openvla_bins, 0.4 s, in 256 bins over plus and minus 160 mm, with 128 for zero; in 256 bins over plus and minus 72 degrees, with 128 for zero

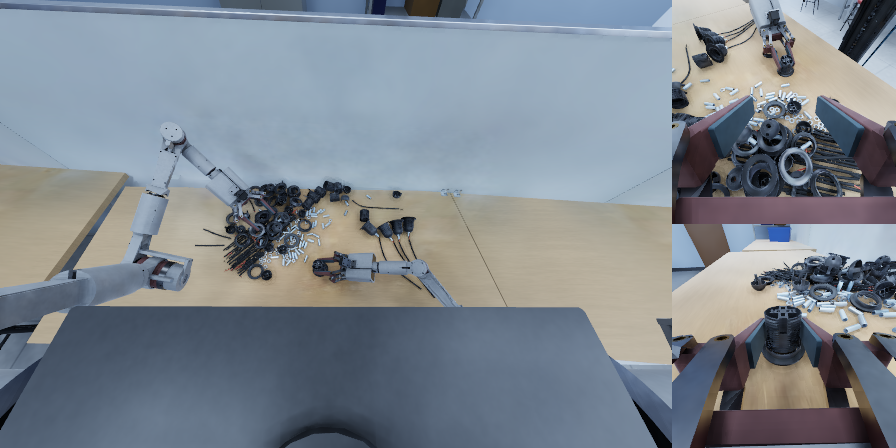R -54 147 738, -90 7 44, 17 -85 49, 37. L -231 -11 702, 64 68 36, -54 73 -42, 67. Base. Head 0 60. Camera 744, 1 -50 -87

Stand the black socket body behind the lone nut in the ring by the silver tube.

129 132 132 130 109 139 98 128 128 128 128 128 128 223 128 128 128 128 128
